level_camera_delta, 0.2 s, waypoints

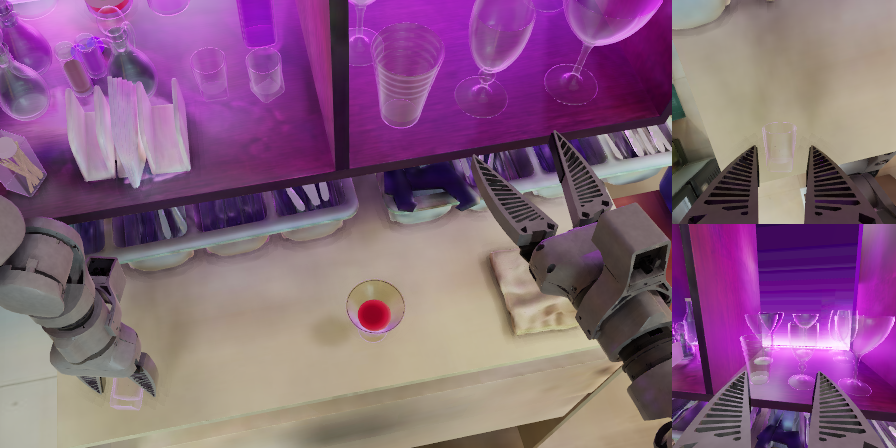R 200 609 445, -33 9 94, 94 0 33, 86. L -294 942 293, 1 100 -6, 100 -1 -6, 65. Camera 985, 0 86 51, 100 0 0

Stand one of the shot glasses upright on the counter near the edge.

R500500500501501500502 L496520513502499501499
